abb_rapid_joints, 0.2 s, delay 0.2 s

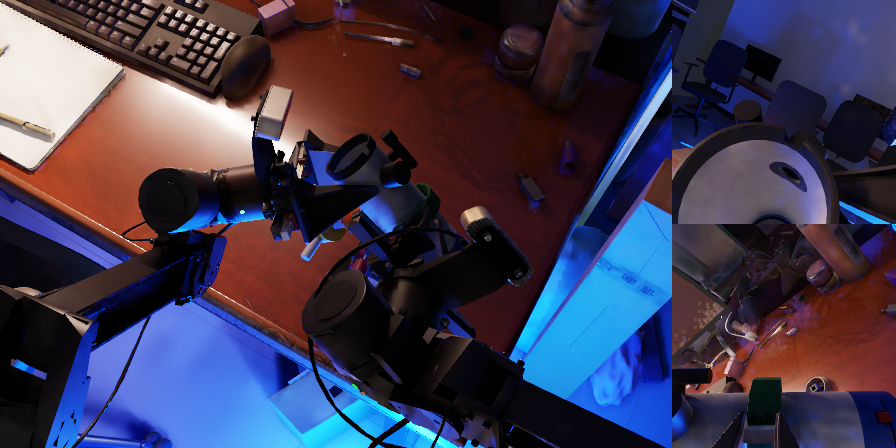R joints 59 90 77 -28 66 84, 339 -67 265, 93 -22 -29, -37 -63 -68, 16. L joints -20 115 69 80 64 -55, 390 -8 269, 4 -97 22, -90 6 43, 56. Camera 2 -4 879, 48 4 -88, 2 -100 -3
T_ROB_R: MoveAbsJ [58.6,89.8,77.1,-28.5,66.4,84.0], vmax, fine, tool0;
T_ROB_R: g_MoveTo 15.9;
T_ROB_L: MoveAbsJ [-20.3,115.4,69.0,79.9,64.4,-55.0], vmax, fine, tool0;
T_ROB_L: g_MoveTo 55.8;

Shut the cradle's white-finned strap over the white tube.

T_ROB_R: MoveAbsJ [61.7,95.0,78.3,-29.6,75.3,89.4], vmax, fine, tool0;
T_ROB_R: g_MoveTo 11.9;
T_ROB_L: g_MoveTo 15.4;
